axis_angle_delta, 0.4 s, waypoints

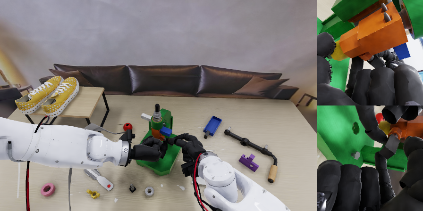R 461 -62 138, 46 89 3, -55 26 79, 34, tips -46 -124 197, -25 -162 197, -42 -128 96, -29 -131 86, -8 -124 83. L 484 -7 120, 87 -26 -43, -29 -96 0, 38, tips -22 129 202, -14 171 189, -28 134 93, -16 135 89, 2 128 78. Camera 83 -17 686, 72 1 -69, 1 -100 -1

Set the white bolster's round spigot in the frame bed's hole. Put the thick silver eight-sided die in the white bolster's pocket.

right position: -2.2 -3.3 -0.6; rotation: -0.78 -0.26 0.57 10.8; gripper: 3.6; thumb: 0.0 0.0 0.0; index: 0.0 0.0 0.0; ring: 0.0 0.0 0.0
left position: -4.1 1.5 0.7; rotation: -0.21 0.88 0.42 9.9; gripper: 4.1; thumb: 0.0 0.0 0.0; index: 0.0 0.1 0.0; ring: 0.0 0.0 0.0
